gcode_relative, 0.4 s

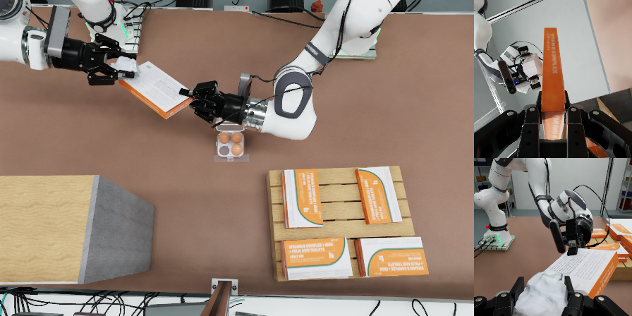R 423 -246 412, -3 94 -34, 100 4 0, 51. L 476 -115 357, -22 -97 4, 32 -11 -94, 26. Camera 876 35 1040, -32 0 -95, -2 100 0

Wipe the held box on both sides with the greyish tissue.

T1 G91 G1 X6.5 Y4.5 Z-43.9 A0.1 B-0.2 C0.0 S11.6
T2 G91 G1 X0.1 Y0.0 Z-1.0 A2.6 B10.5 C0.3 S0.0
